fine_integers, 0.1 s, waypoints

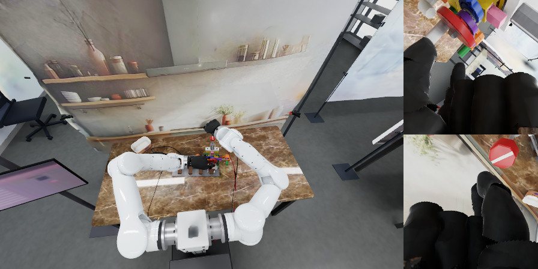R 510 -139 470, 17 28 -94, -97 -15 -21, 0, tips 23 -139 197, 22 -144 178, -24 -127 100, -12 -128 91, 9 -120 81. L 400 -107 286, 20 -50 -84, -3 -86 51, 34, tips -28 121 204, -16 160 196, -28 125 101, -16 123 93, 2 118 87. Camera -116 -40 1262, 62 -4 -79, -9 -100 -2
50953,-13912,47002,-21556,18031,768,0,2306,-13921,19687,2191,-14350,17781,-2416,-12680,9983,-1238,-12844,9134,873,-11993,8147,40025,-10744,28612,25948,300,2763,3397,-2795,12148,20423,-1604,16008,19639,-2829,12521,10056,-1629,12272,9284,228,11782,8652

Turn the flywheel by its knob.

50962,-13924,47010,-21528,18055,917,0,2274,-13936,19696,2188,-14363,17792,-2416,-12680,9983,-1239,-12845,9134,871,-11994,8145,39794,-11769,28222,25945,220,2814,3249,-2800,12134,20427,-1608,16016,19643,-2835,12526,10052,-1629,12273,9284,227,11782,8652
